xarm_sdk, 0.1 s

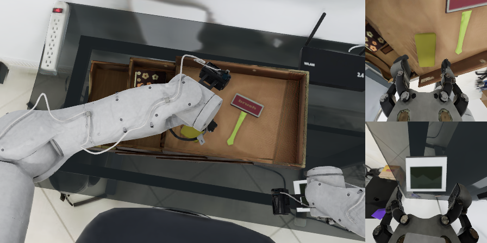R 289 -372 53, 5 -25 -97, 98 21 0, 120. L 423 -11 168, 13 -8 -99, -44 -90 1, 77. Camera 191 -9 1068, 24 4 -97, 16 -99 0
right.set_servo_cartesian([289.5, -372.0, 53.2, -179.9, 14.8, 102.2])
right.set_gripper_position(848)
left.set_servo_cartesian([423.0, -11.4, 168.3, 179.3, -9.0, -25.9])
left.set_gripper_position(541)

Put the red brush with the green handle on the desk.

right.set_servo_cartesian([289.5, -372.1, 53.1, -179.8, 14.8, 102.2])
left.set_servo_cartesian([428.4, -15.6, 161.2, 180.0, -0.8, -24.1])
left.set_gripper_position(547)
